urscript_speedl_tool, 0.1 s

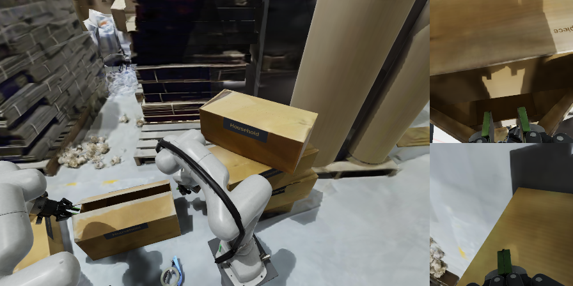R -260 1187 896, -51 80 32, 24 49 -84, 1. L -791 1070 644, 62 75 23, -31 -4 95, 30. Camera 1403, 0 65 76, 100 1 0

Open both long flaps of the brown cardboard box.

speedl(in_tool([-0.031, -0.009, -0.084, -0.16, 0.16, 0.07]), a=5) # right
rq_move(255) # right
speedl(in_tool([0.018, 0.106, 0.018, -0.12, 0.13, 0.11]), a=5) # left
rq_move(169) # left
